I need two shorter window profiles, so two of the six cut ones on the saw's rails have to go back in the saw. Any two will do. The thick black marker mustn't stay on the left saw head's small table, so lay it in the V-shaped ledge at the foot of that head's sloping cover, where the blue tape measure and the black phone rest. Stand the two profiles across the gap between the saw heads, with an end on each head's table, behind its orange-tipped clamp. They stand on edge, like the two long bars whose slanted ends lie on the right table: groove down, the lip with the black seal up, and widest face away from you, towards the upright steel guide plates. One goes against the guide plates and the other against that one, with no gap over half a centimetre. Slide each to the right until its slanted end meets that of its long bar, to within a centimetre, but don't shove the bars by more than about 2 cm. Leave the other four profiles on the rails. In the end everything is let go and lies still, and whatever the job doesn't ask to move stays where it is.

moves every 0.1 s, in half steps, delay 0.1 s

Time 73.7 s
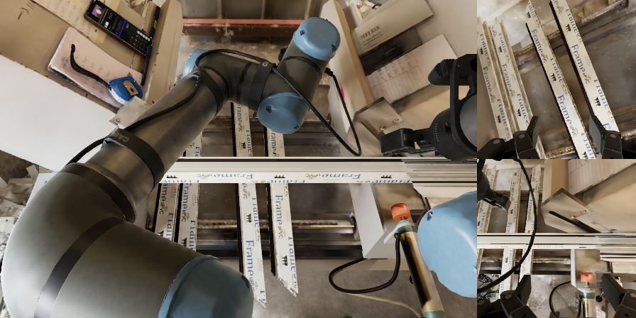C553 R576617340498588547600501503087 L522658397486595529592523469064

L510526520487488490500
L509528518487488490500
L506522515488490491500
L507522512491492492500
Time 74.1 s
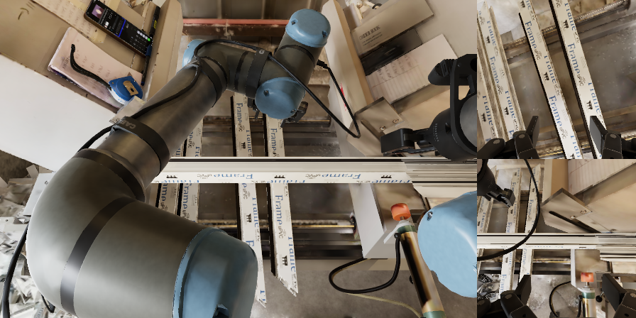C553 R576617340498588547600501503087 L524663400490597521596515474064

L508524511491492492500
L510532510490490490500
L508532511490490490500
L508532511490490490500
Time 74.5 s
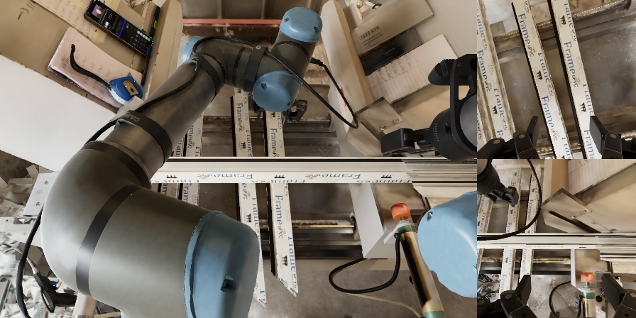C553 R576617340498588547600501503087 L526667402495599516597508479064

L506522511492492493500
L508524507492492493500
L506526505492492493500
L508534507491492492500
